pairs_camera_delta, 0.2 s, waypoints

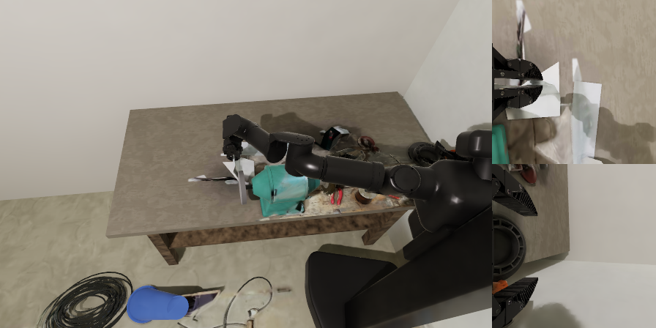R 961 -110 1365, -4 -63 78, 100 -3 2, 105. L -59 -31 1380, 0 33 94, 100 -1 0, 9. Camera 1206, 0 -59 -81

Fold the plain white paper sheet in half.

L: position x=-4 y=+5 z=+4 rotation rx=-0.5 ry=-0.3 rz=+0.1 grip=-9
